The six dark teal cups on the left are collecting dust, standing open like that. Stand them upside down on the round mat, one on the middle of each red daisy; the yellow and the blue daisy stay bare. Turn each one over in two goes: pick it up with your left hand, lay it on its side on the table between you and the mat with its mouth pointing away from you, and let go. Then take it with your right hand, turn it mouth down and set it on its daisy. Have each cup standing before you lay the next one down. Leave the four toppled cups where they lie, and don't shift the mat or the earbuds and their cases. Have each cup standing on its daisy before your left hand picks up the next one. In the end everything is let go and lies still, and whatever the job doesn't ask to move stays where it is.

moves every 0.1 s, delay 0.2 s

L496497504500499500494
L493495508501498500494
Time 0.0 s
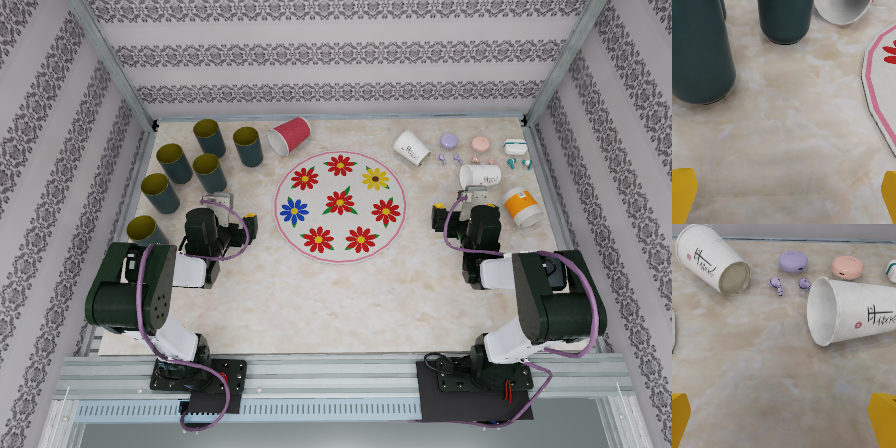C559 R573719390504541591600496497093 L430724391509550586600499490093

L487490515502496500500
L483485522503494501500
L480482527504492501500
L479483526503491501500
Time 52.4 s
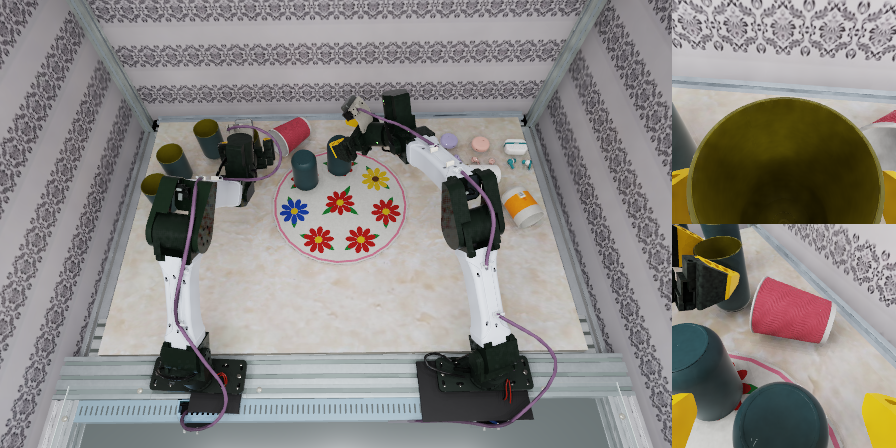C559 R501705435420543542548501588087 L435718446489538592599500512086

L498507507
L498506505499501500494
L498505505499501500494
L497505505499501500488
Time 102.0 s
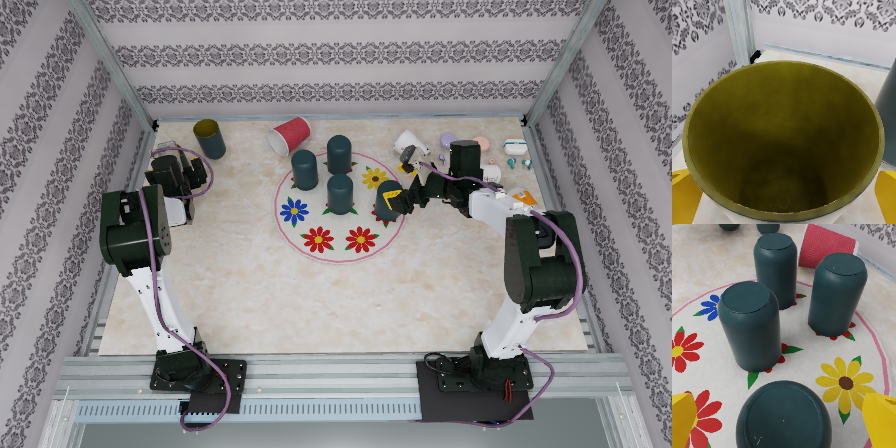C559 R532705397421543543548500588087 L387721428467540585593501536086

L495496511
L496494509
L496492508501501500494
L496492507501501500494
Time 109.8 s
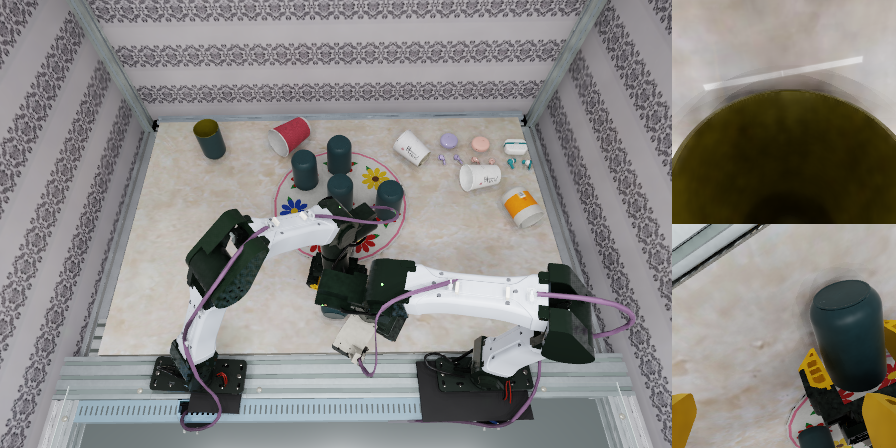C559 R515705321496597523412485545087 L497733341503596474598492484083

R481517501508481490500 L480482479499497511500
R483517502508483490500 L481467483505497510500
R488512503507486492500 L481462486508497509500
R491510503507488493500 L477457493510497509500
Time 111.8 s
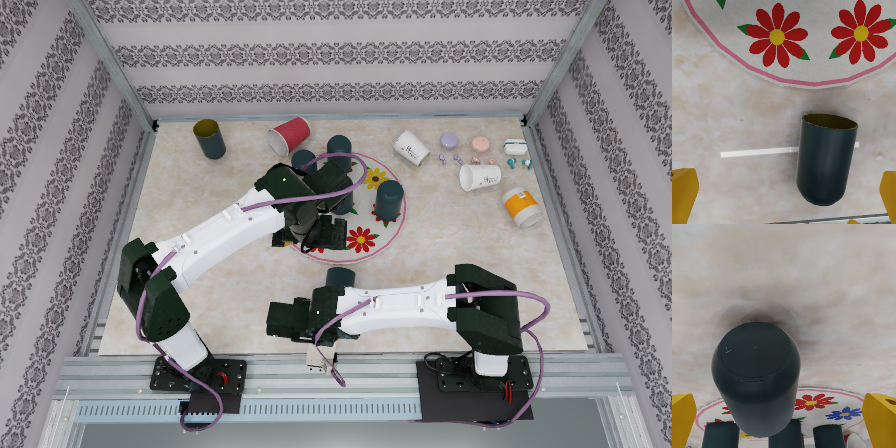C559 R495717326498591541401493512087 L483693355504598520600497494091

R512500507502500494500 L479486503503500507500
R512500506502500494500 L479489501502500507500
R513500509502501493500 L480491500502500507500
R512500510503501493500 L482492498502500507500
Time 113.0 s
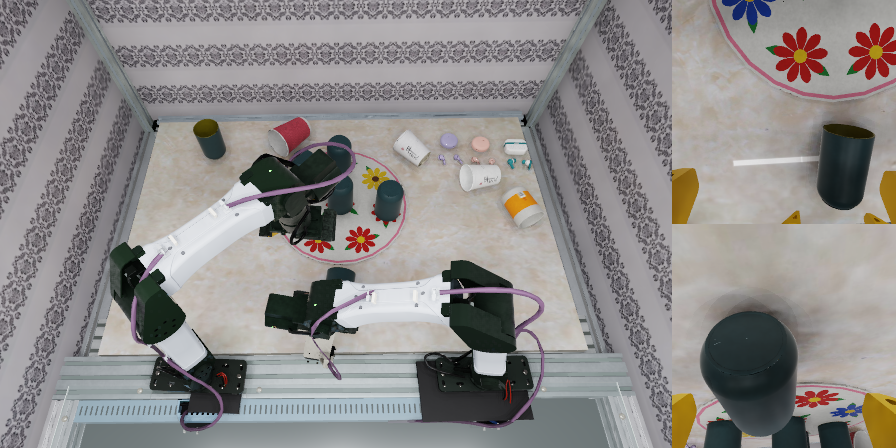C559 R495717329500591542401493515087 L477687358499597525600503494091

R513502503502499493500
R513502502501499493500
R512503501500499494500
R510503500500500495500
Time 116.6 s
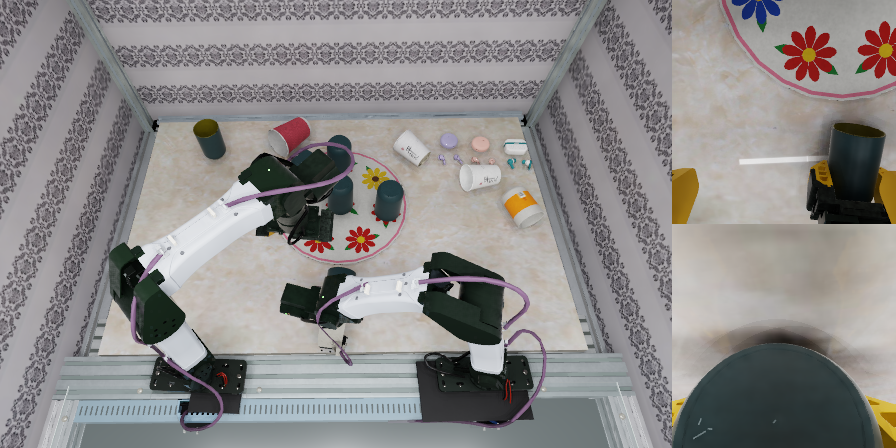C559 R501731338506590544401500514067 L476687357497597525600505493091

R501455499500500502494
R504466498500500501494
R505475498499500501504
R503480498
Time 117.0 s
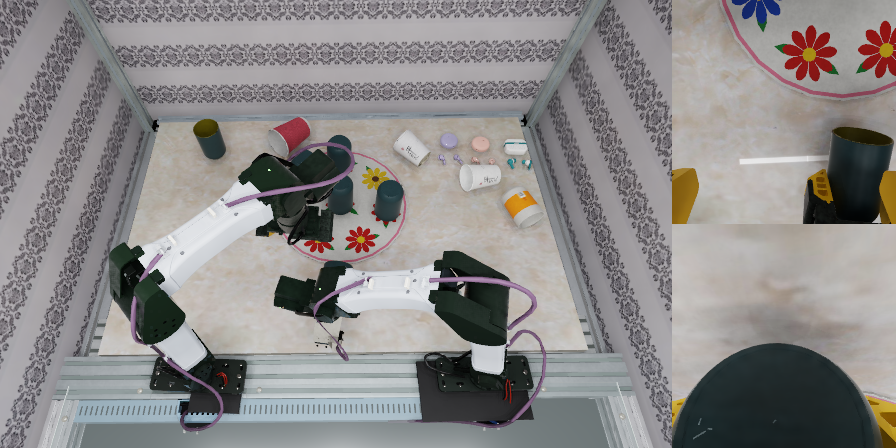C559 R499723338505590544401499514067 L476687357497597524600505493091

R501481499
R500481499
R499481500
R498483500
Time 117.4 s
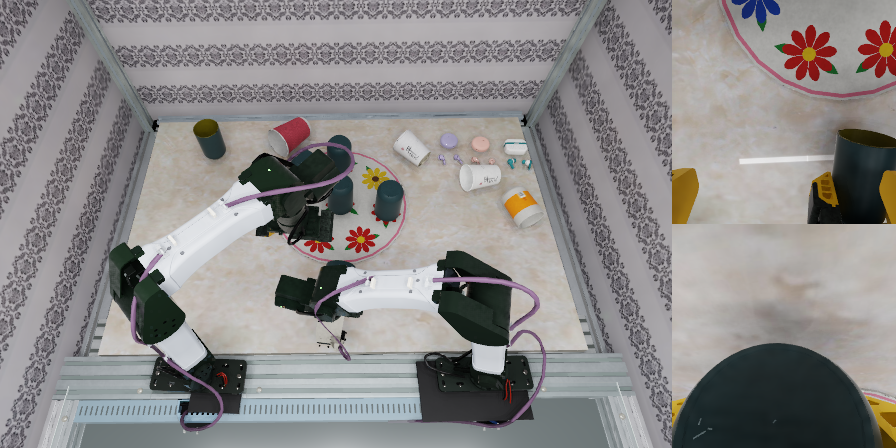C559 R501722338507590543401501513067 L476687357497597524600505493091

R498488500
R500496500
R502501499
R501502500
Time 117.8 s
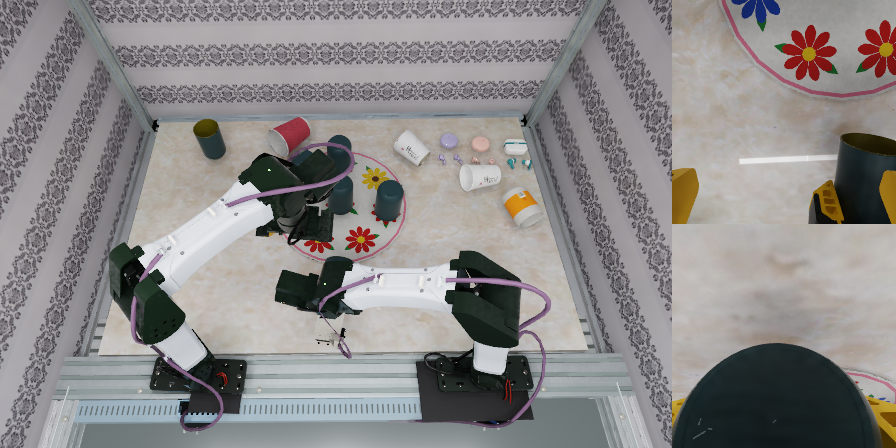C559 R500717338504590544401498514067 L476687357497597524600505493091

hold
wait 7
R499501501499503503500 L495501506500500499494
R497500503497507506500 L491501511501500499494
R495499505495512512500 L484501519502500498500
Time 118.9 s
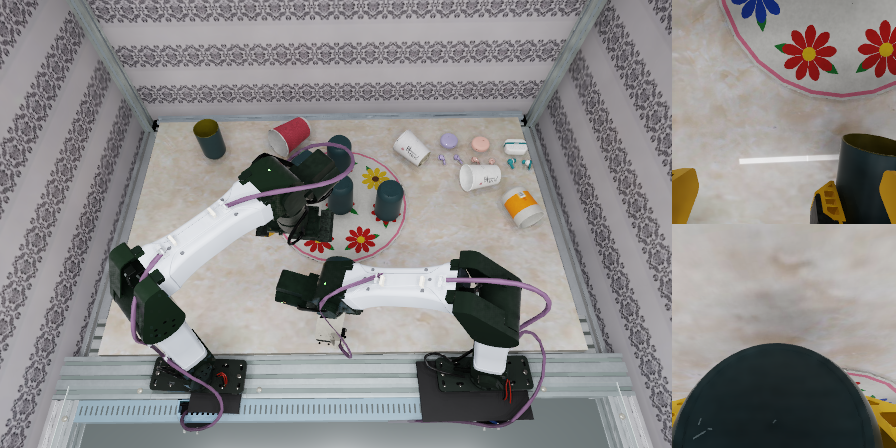C559 R500717338504590543401498514067 L476688357497597524600505494091

R492497507494517517500 L482500525504501496500
R489494508493520521500 L480500529505501495500
R487493508493521523500 L480501532506502494500
R486493509492521523500 L481502535508503494500
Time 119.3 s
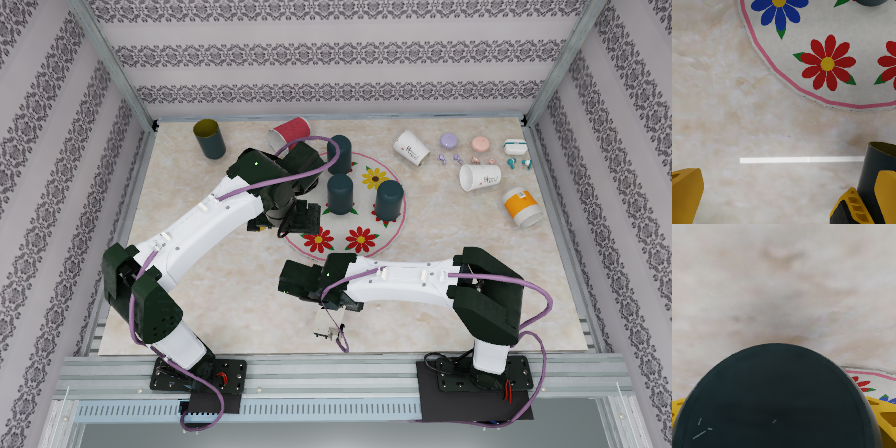C559 R501718340502592538403492523067 L469689362496597523600504497086

R485494509492521523500 L481502537509503493500
R484495511491521524500 L481502539510504493500
R483494511491521524500 L481501540511504493500
R482493513491521525500 L482502541512504493500
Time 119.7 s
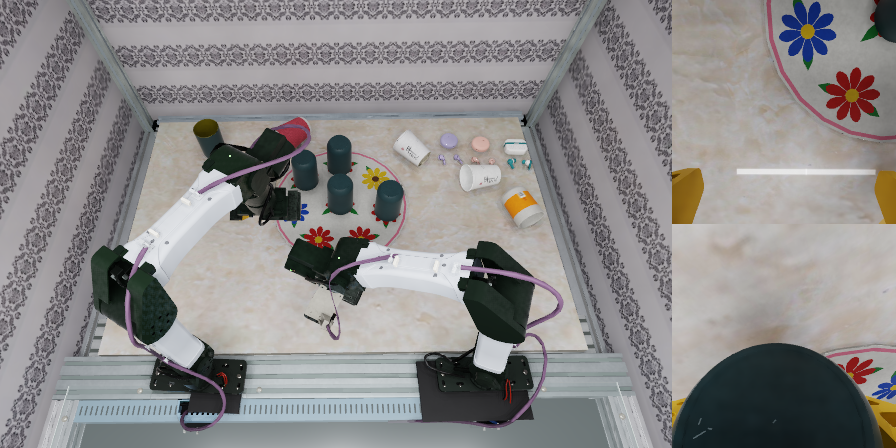C559 R500716344493594533412478543067 L459691371499596527600501501086

R481492513492521526500 L483502541513504493500
R481491514492521526500 L482501543515504493500
R480490515492521526500 L482501544516504493500
R478488517492520527500 L482501545517504493500
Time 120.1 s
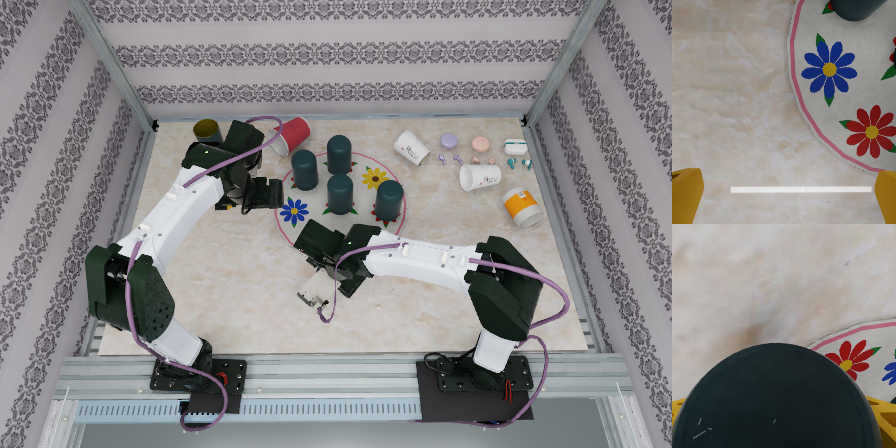C559 R499716349480594528430467563067 L448695382504594534600495502086

R477488517491520528500 L483500546517504494500
R477488518491520528500 L483501547518504495500
R476487518492520529500 L482504549518504496500
R476485519492519529500 L481509549517504497500
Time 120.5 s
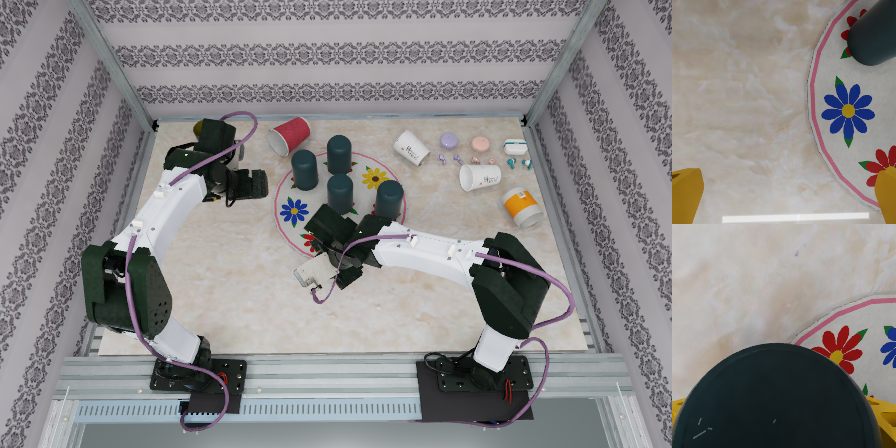C559 R497716353469592526448461576067 L440697391508590543599490503086

R476484520492519530500 L480511550517504498500
R475482522492518531500 L480512550518504499500
R475482523492518531500 L480510550519503500500
R474481523492517531500 L480509551519503501500
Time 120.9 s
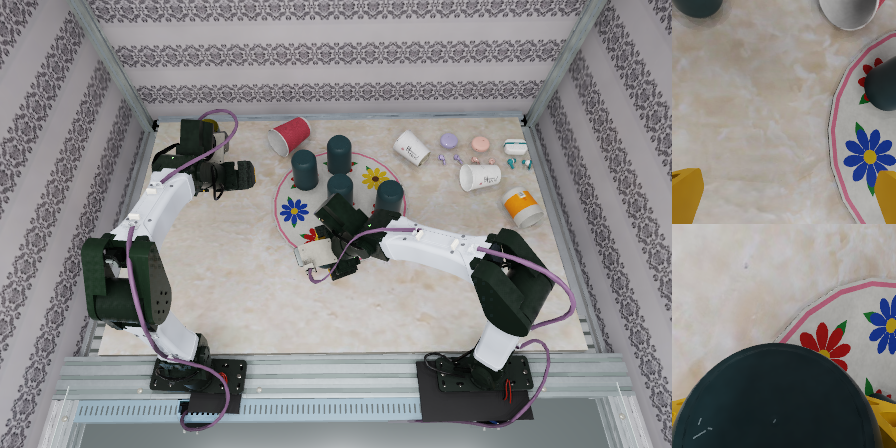C559 R494716358457587525472461588067 L432700402509583554599487503086

R474481524492517532500 L479509551520502501500
R475483524491516532500 L477509551520502502500
R476486524491515532500 L476509550521501503500
R476488524490514531500 L476508550521501504500
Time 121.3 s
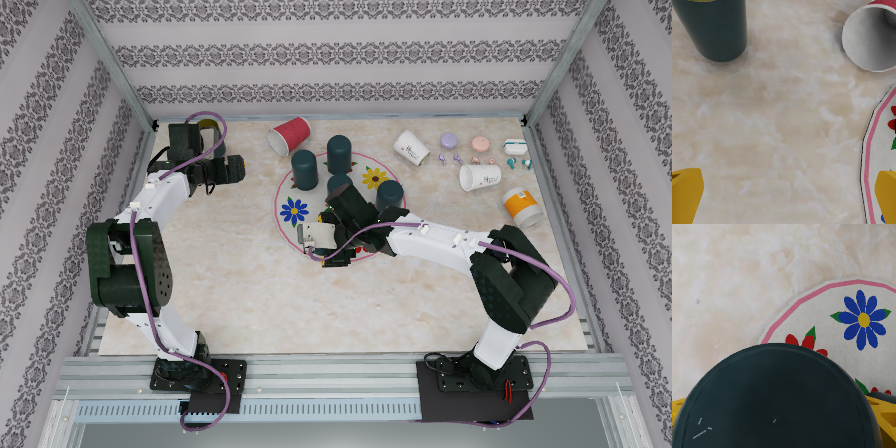C559 R491715364444578528497464593067 L424705413508576565599488502086

R477491524490514531500 L477508549521501505500
R478496524489513530500 L479506546521501505500
R480497523489512530500 L480505542521501506500
R481497522490511528500 L484502537521501506500
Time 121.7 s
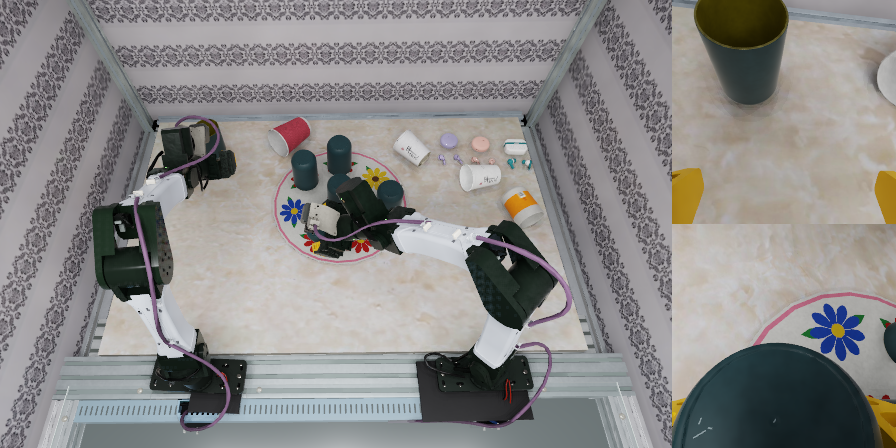C559 R488713370432566532520475595067 L415711424504567574599490503086

R482497520492509527500 L487500532520501506500
R483499517494507525500 L490498528519501506500
R484503514495505522500 L491497524518500506500
R486508510498503517500 L492497521516500506500
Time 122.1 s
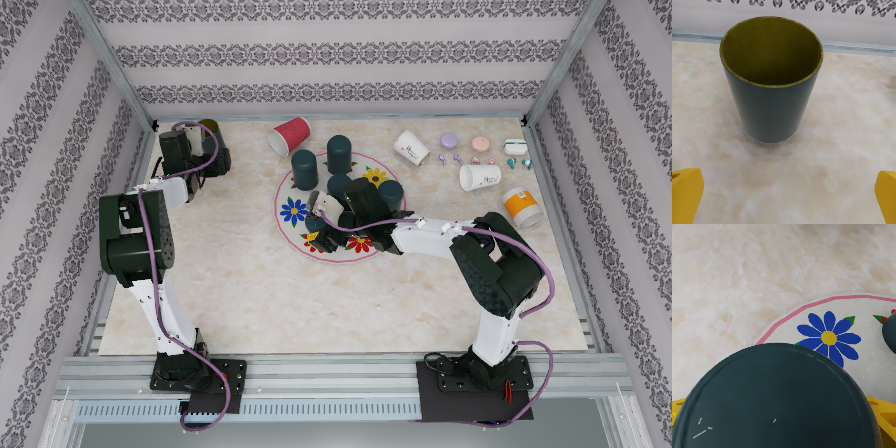C559 R486716376425556535536491593067 L410714431501556583600494503086

R488512506500501513500 L492498519515499506500
R489510503502500511500 L492499517513499505500
R491509502502499509500 L492500516511499505500
R491503502502499508500 L493501515509499504500
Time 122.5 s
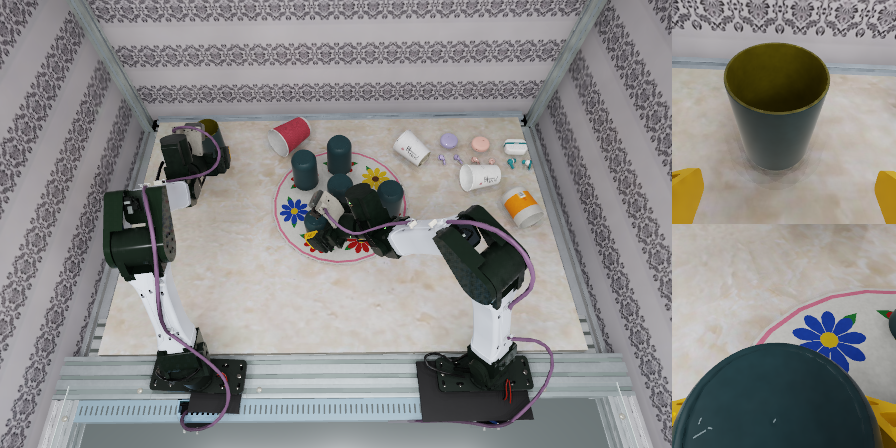C559 R484722378421550536541499591067 L409714435500547588600497502086

R493502501501499507500 L494501515507499503500
R494503500500499506500 L495500513506499503500
R495503499500499506500 L495497512506499503500
R495503499500499505500 L495494512506499503500
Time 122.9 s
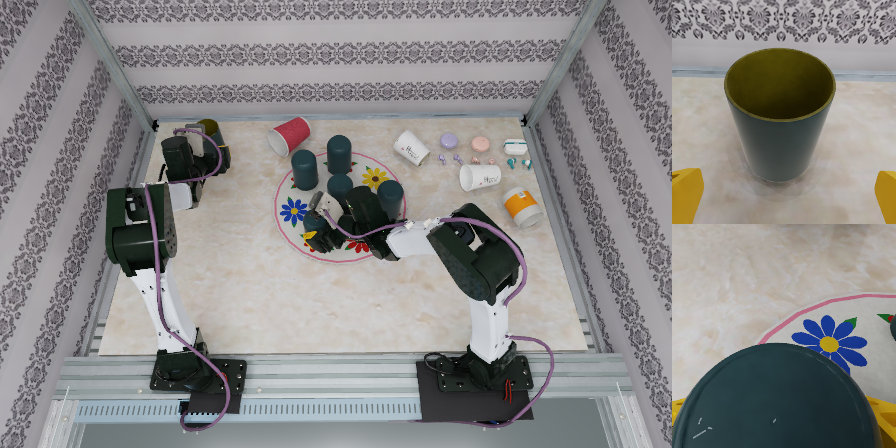C559 R483723379420547537541498591067 L408715437500544590600498501086

R495503499500499505500 L495494512506499503500
R496502499500499504518 L495494512506499502500
R497501499500499503518 L495494511506499502500
R498494499500500502512 L496492508505499502500
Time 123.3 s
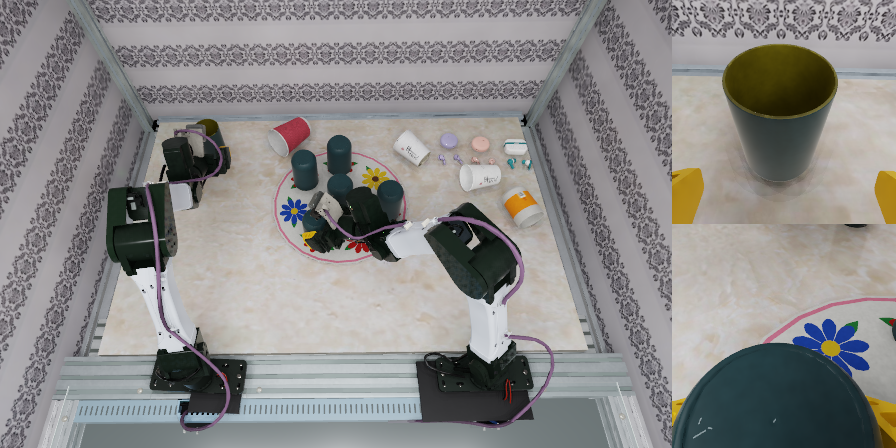C559 R483723379418545536541500591069 L408716438500544590600499501086

R498483500 L497492506504499501500
R501469500 L498494503
R504460499503500501500 L499498501
R505453498503500501500 L500502499
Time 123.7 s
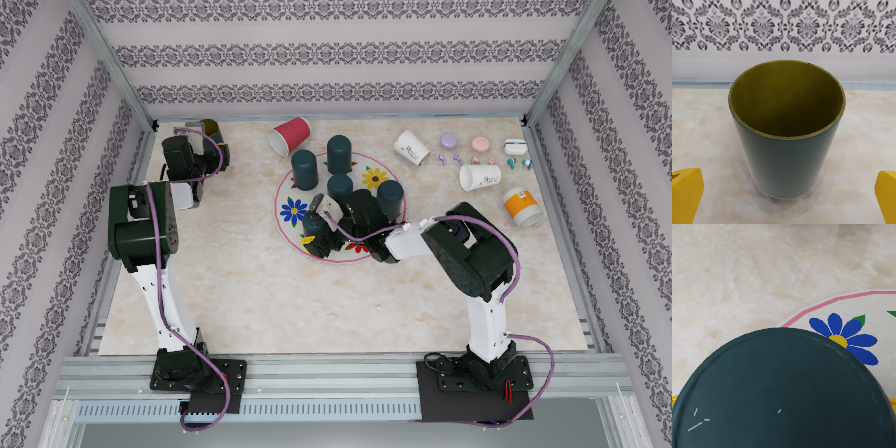C559 R483725378418545535540502591084 L407714440498540592600500502086

R506453499503500501500 L500503499
R505465499 L501503499
R506472499 L501503499
R505474499 L501503499
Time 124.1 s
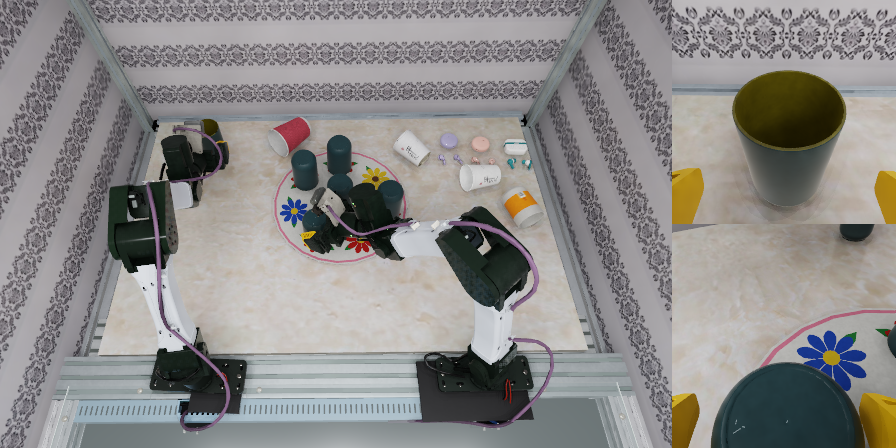C559 R483716378417544536540501591084 L407713440498538592600500502086

R505470500 L501503499
R505467501504499501500 L501503499
R504468501504499502500 L501503499
R504469501504499501500 L501503499
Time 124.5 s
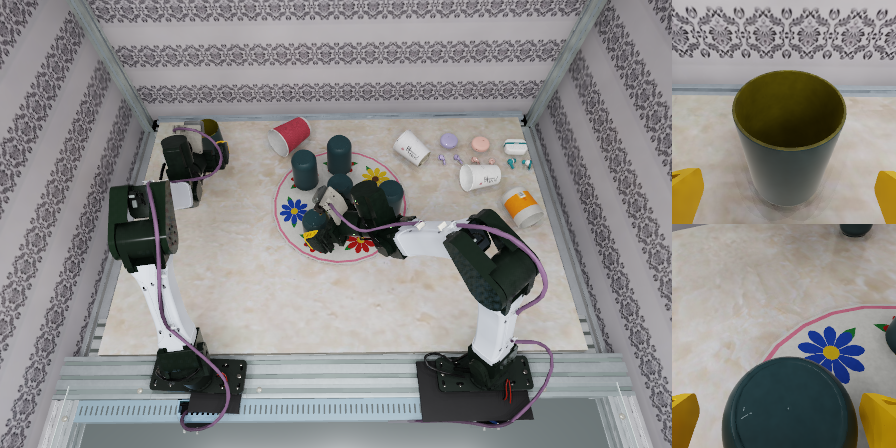C559 R485715377418546535541503591084 L407713440498538592600500502086

R503469500504499501500 L501503499
R503470500504500501500 L500503499
R502472501504500501500 L501502499
R501474502505500501500 L501502499
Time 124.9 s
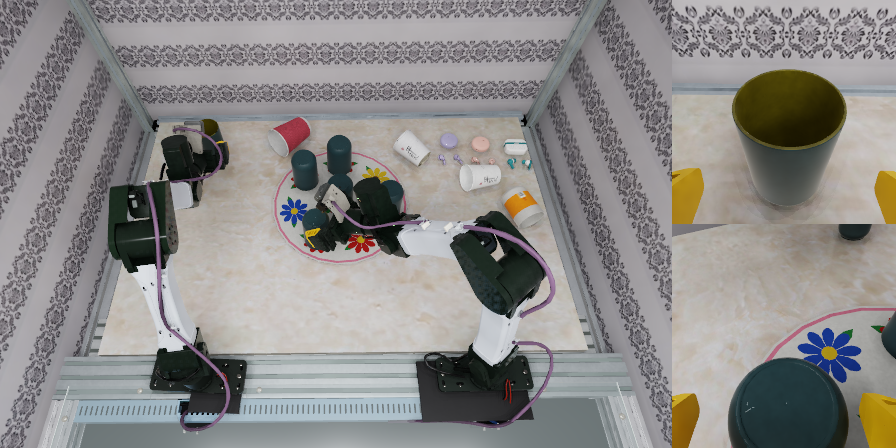C559 R486712376418546535541504591084 L407714440498538592600500502086

R501476502504500501500 L501502499
R501476502504500501500 L500502499
R501476502505500501500 L501502499
R500477503505500501500
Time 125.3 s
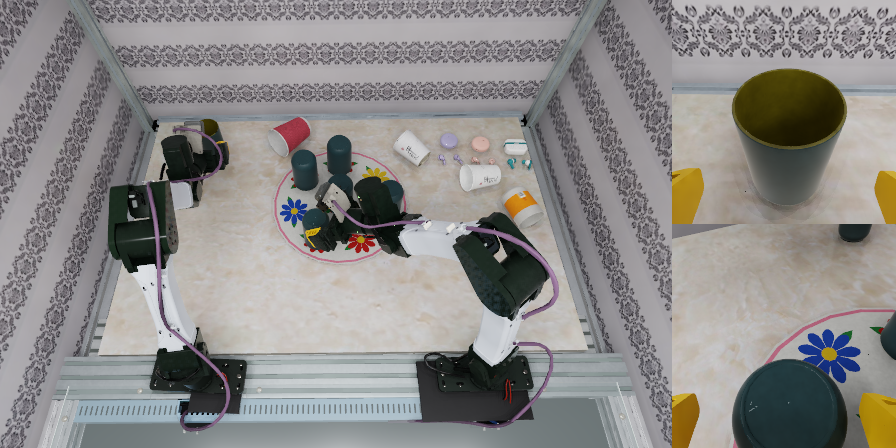C559 R487711376418546534541504591084 L407714440498539592600500502086

R499484504504500501500
R499494503
R501502502
R501504501
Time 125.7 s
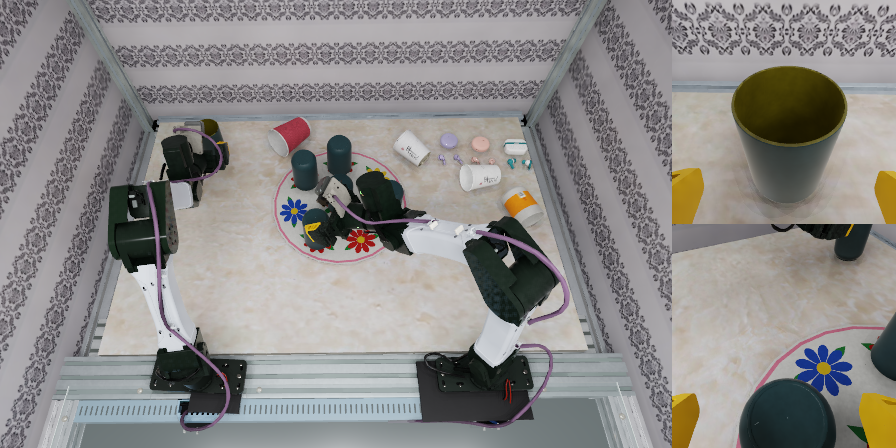C559 R486705376417543536540501592084 L407714440498539592600500502086

R501503501
hold
hold
hold
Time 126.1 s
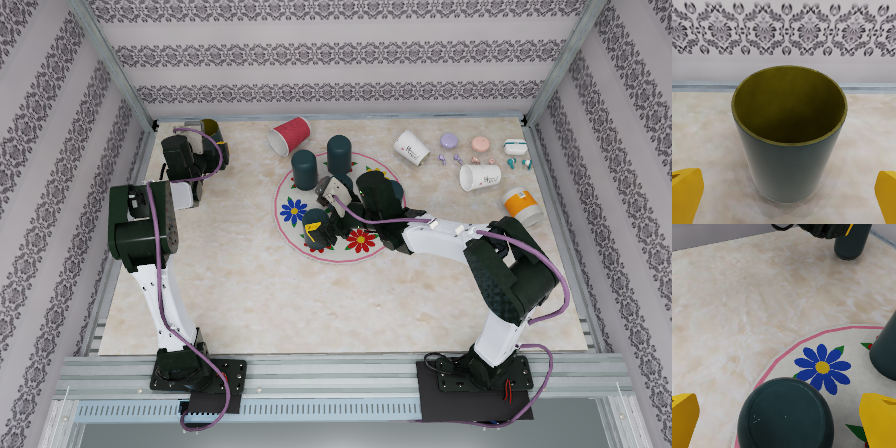C559 R487705377417543536540501592084 L407714440498539592600500502086

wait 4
L500503509
L500506518
L499510530
L498510538
L499508536
L501507531
L503505521
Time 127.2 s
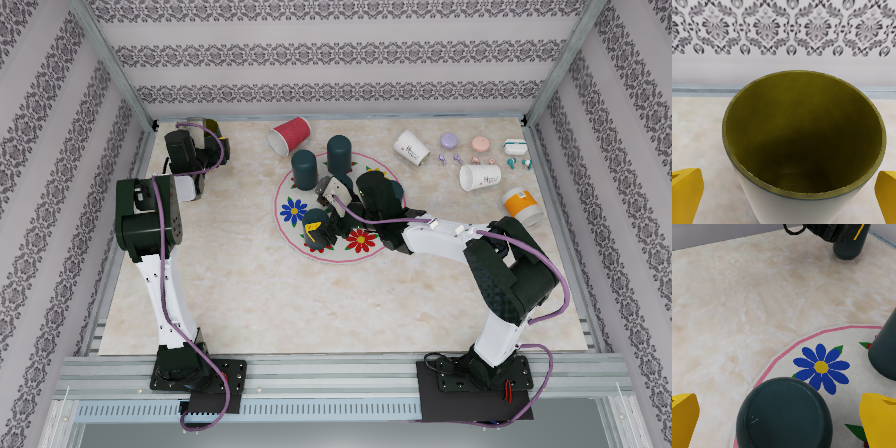C559 R487705377418543536540501591084 L405718449497540592600500503086

L505503515
L505501509
L504499506
L504497505501500500494
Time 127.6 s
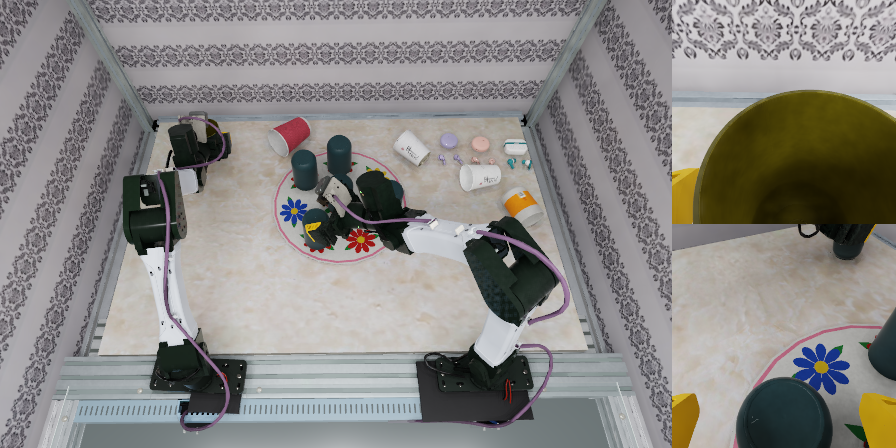C559 R487705377418543536540501591084 L405721455497540592600500503086

L503497505501500500494
L503496505501500500488
L503496505501500500488
L503488503501500500488
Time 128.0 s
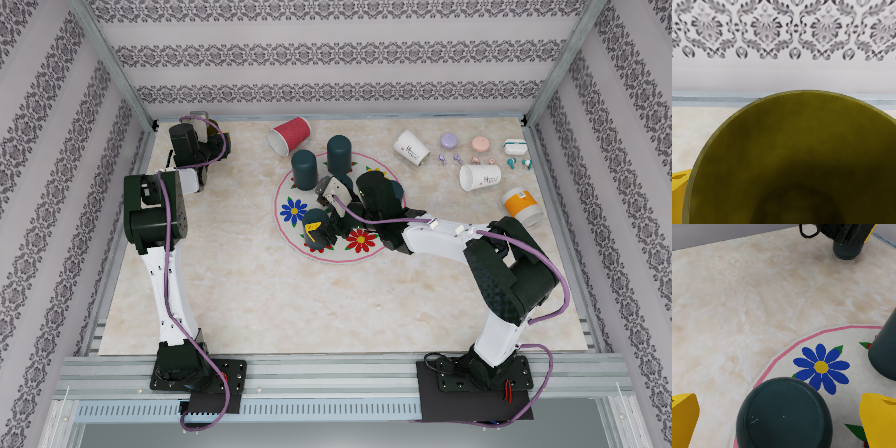C559 R487705377418543536540501591084 L405721455497540592600501503079

L502480501501500500488
L500467500501500500488
L500453500501500500494
L500448499502500500494
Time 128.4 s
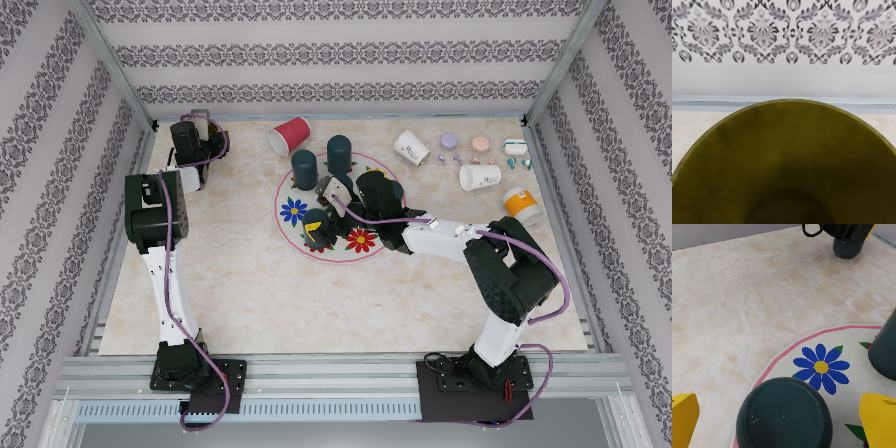C559 R487705377418543536540501591084 L406720456497540591600501503068

L501442499504500500494
L500445500506500501504
L500452501507500501500
L500459501507500501500
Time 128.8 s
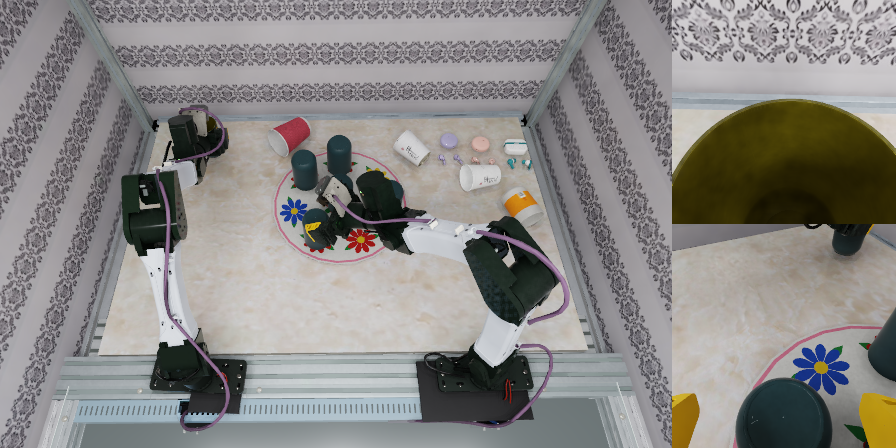C559 R487705377417543536540500591084 L406717456497545589600500503068

L500462501507500501500
L500461501507500501500
L500460502507501501500
L500462502507501501500
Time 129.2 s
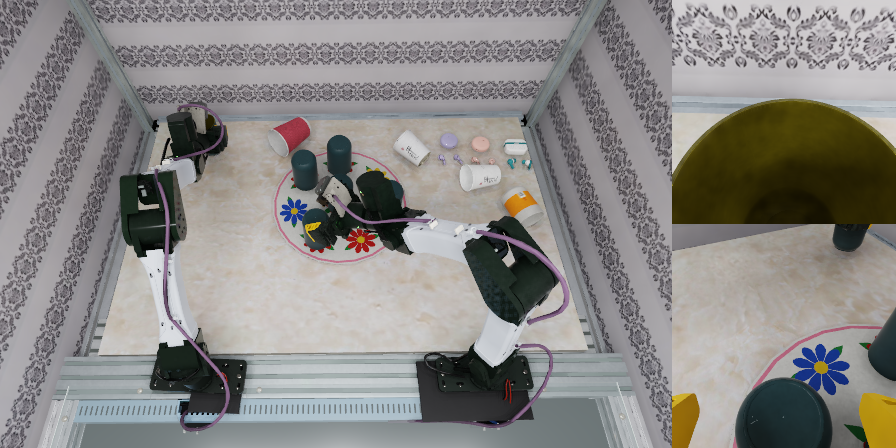C559 R487705377417543536540500591084 L406716456497545589600500504068

L500468502507501501500
L500482502504501501500
L500496501
L500504501
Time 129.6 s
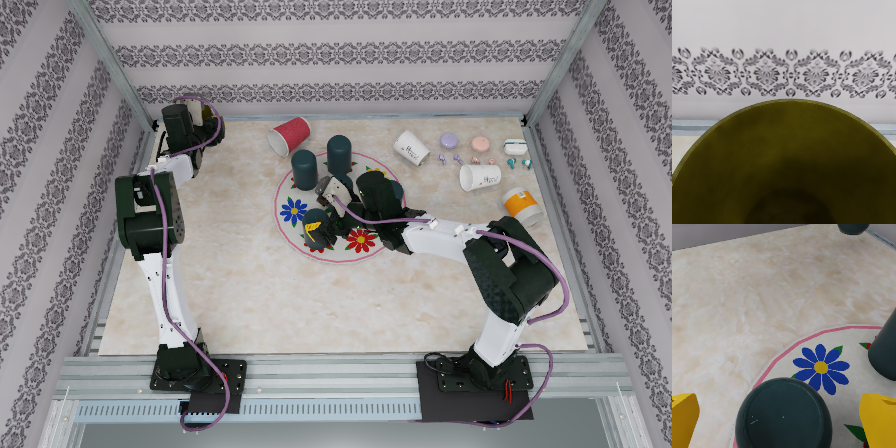C559 R487705377417543536540500591084 L406706456497540591600501504068

L499506500
L499505500
L500505500
L500505501
L500505501
L500505500
L500505501
L500505500
R502499498501499499500 L505504493498500499500
R504498496 L511504486497501499500
R508497492502498496500 L517503473494501498500
R511495489503497495500 L524500463492501498500
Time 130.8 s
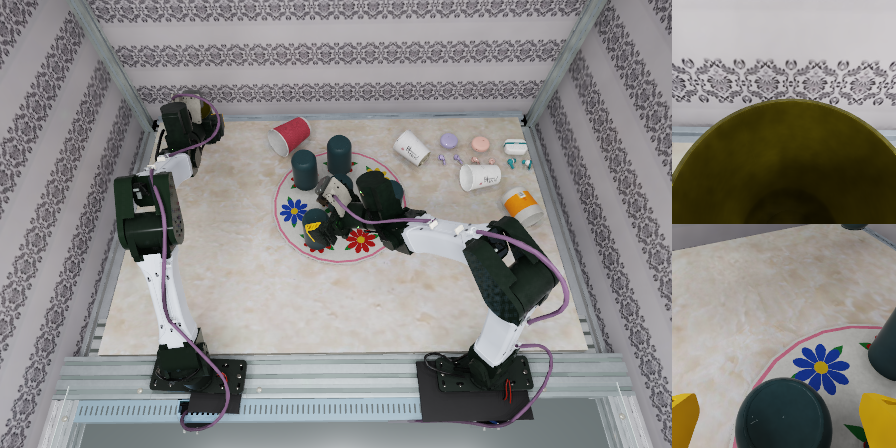C559 R487705377418543536540500591084 L406705456497540592600501503068

R515491486504496493500 L529489458491502497500
R518486484505496493500 L529483458491502497500
R519483482506495492500 L527489455489501497500
R521485480506494491500 L525500452485500496500
